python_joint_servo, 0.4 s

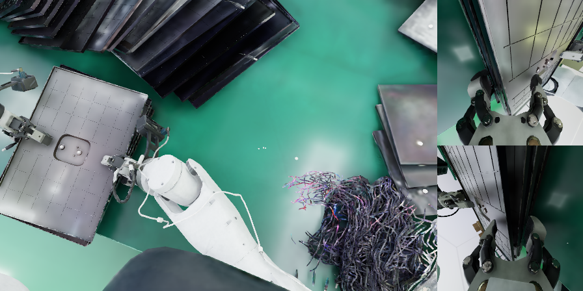R joints -52 -106 27 -57 -2 34 33, 298 314 55, 3 74 -67, -2 -67 -74, 62. L joints 60 -26 -54 -45 -20 -39 -87, 293 516 60, -2 -59 -81, 0 -81 59, 83. Camera 190 5 1029, 24 9 -97, 36 -93 0
right.servo_j([-0.905, -1.857, 0.466, -0.992, -0.036, 0.592, 0.574])
right.gripper.move(0.062)
left.servo_j([1.039, -0.459, -0.940, -0.788, -0.347, -0.683, -1.525])
left.gripper.move(0.083)

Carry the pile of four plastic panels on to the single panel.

right.servo_j([-0.914, -1.855, 0.464, -0.989, -0.029, 0.548, 0.578])
right.gripper.move(0.076)
left.servo_j([0.961, -0.457, -0.782, -0.742, -0.444, -0.734, -1.499])
left.gripper.move(0.098)
